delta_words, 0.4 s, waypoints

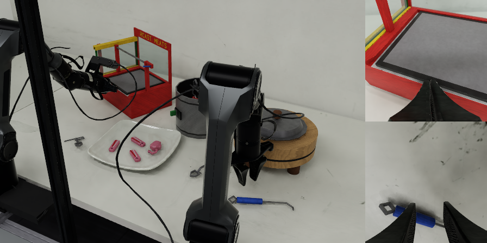R 166 659 864, 6 100 1, 86 -6 51, 29. L -244 624 1331, 46 49 74, 84 1 -54, 0. Camera 711, 0 50 87, 100 0 0

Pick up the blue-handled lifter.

R right 7 up 3 near 8 tipaway 1 cw 22 tipleft 3 close 1 L right 0
